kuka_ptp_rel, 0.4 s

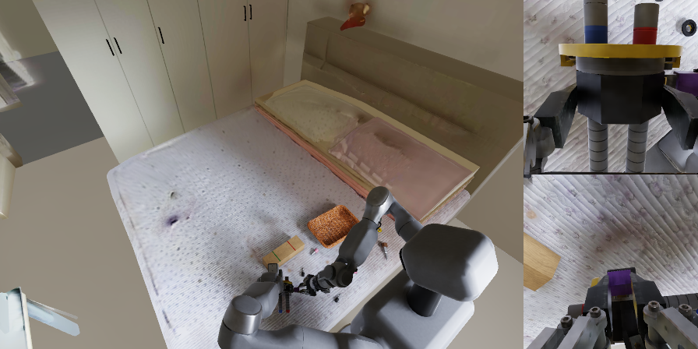R joints 20 69 -86 118 -66 23 -59, 343 84 172, 37 28 -88, -79 60 -14, 20. L joints -52 -48 121 -111 -113 20 -3, 386 146 168, 10 -36 -93, -61 -76 23, 64. Camera 41 520 1495, 56 -40 -73, -58 -81 0

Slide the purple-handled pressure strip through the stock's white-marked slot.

R: PTP_REL {A1 -0.20, A2 1.08, A3 0.32, A4 -1.60, A5 0.17, A6 0.30, A7 0.49}
R: GRIP(0.0)
L: GRIP(44.5)
